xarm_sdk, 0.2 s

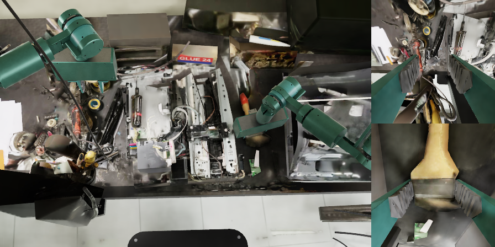R 480 -222 19, 9 0 -100, 24 -97 2, 62. L 533 256 279, -5 5 -100, -1 -100 -5, 44. Camera 33 14 1331, 34 -1 -94, -3 -100 0
right.set_servo_cartesian([480.0, -222.5, 19.3, 178.8, -5.2, 14.1])
right.set_gripper_position(657)
left.set_servo_cartesian([533.5, 255.8, 279.2, -177.0, 2.9, -0.4])
left.set_gripper_position(466)

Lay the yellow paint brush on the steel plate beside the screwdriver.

right.set_servo_cartesian([480.1, -222.6, 19.2, 178.8, -5.2, 14.1])
right.set_gripper_position(595)
left.set_servo_cartesian([533.3, 257.2, 275.9, -176.7, 2.8, -0.8])
left.set_gripper_position(468)
